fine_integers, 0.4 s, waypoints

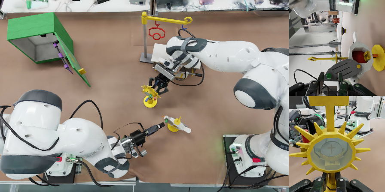R 283 11 113, -71 59 -37, 64 77 0, 17. L 107 -42 138, 46 -89 -3, 1 4 -100, 28. Camera -38 26 1051, 32 2 -95, 0 -100 -2
28288,1063,11257,-6767,-18590,-4539,1677,10659,-4213,13830,-4623,19782,-19128,2837

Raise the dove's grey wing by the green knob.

28307,1053,11257,-6765,-18583,-4546,7,9755,-2369,14539,-4750,19595,-19086,2825
